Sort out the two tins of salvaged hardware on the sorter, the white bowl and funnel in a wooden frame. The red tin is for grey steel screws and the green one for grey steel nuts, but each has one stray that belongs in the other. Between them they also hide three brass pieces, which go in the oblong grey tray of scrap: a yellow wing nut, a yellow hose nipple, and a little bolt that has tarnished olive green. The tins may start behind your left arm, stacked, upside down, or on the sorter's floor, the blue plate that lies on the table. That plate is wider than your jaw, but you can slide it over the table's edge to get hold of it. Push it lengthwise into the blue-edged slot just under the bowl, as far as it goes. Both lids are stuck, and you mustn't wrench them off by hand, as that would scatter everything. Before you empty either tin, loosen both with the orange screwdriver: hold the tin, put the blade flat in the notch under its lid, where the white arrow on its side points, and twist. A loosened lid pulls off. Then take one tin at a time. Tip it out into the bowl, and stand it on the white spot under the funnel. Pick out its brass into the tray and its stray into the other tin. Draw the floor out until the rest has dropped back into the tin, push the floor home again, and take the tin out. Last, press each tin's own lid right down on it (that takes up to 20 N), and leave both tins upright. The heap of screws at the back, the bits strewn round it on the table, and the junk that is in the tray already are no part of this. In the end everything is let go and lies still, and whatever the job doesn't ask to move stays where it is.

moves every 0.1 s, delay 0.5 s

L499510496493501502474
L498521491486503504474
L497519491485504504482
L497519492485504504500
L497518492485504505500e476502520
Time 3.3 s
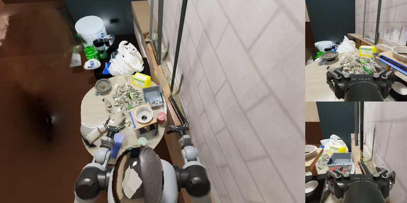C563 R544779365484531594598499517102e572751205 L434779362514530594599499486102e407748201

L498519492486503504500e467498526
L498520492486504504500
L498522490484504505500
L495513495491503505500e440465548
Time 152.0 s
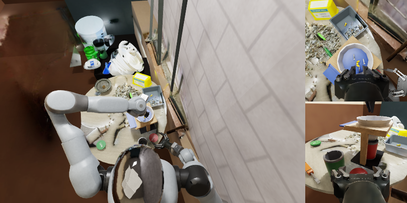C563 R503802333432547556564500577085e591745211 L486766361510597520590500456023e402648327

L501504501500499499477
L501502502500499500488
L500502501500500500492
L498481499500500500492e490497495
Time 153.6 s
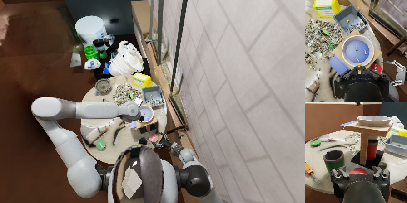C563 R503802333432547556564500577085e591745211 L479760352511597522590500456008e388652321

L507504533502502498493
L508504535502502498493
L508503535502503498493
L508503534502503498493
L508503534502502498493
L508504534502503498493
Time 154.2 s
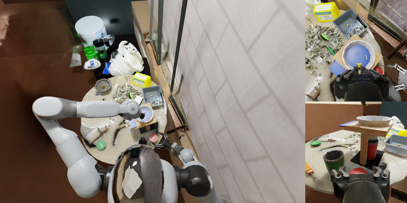C563 R503802333432547556564500577085e591745211 L481760359514596525588500453008e388653322

L508505534502503498493
L507507533502502498493e515496507
L507510532502502498493e518492507
L504511533503502499493
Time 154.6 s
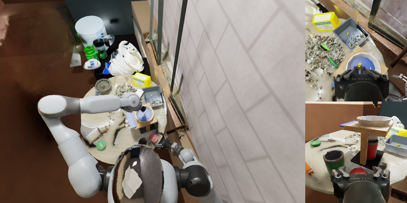C563 R503802333432547556564500577085e591745211 L484761372517595527586499449008e390657325

L504514531503502499493
L505518527502502499493
L505521525501502499493e521500509
L504523525501502499493e524496509
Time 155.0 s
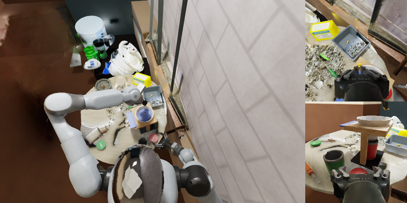C563 R503802333432547556564500577085e591745211 L487764385522593529583498444008e394659328

L502523528503502499493
L503524527502502499493
L503527523501502499493e520511510
L505525525502502499493e522510509
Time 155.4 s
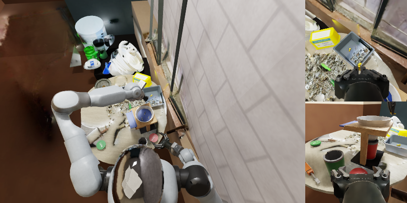C563 R503802333432547556564500577085e591745211 L489770397525592531581498441008e399662332

L504525525503501499493
L506526523502501499493
L508526521501502499493
L510525522502502499493
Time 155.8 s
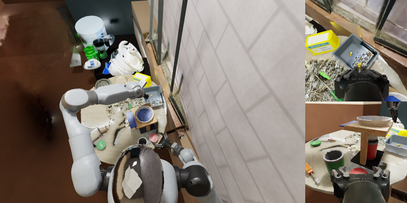C563 R503802333432547556564500577085e591745211 L491778406528590532578498438008e406664335

L511525521
L513526520501501499493
L514525520
L510523519502500500493
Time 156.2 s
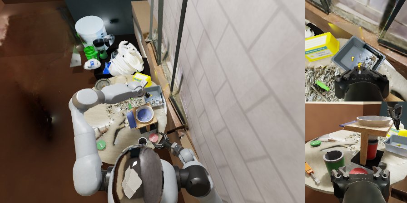C563 R503802333432547556564500577085e591745211 L493789414530589534576498436008e414670339

L508514513
L507512510501501499493
L506512510e507519500
L505512508e507519499
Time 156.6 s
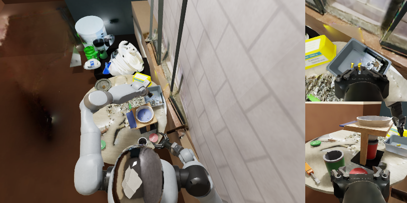C563 R503802333432547556564500577085e591745211 L500800423533588534574498433008e423681342

L506509506
L506506505
L502507503
L500507501
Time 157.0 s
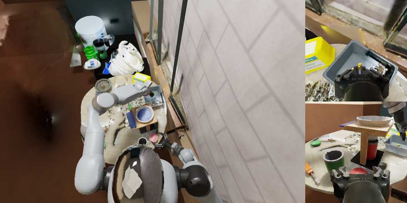C563 R503802333432547556564500577085e591745211 L503807428534587535573499432008e430688343

L500508500
L501507500
L502507500
L501504500501501500514e497508499
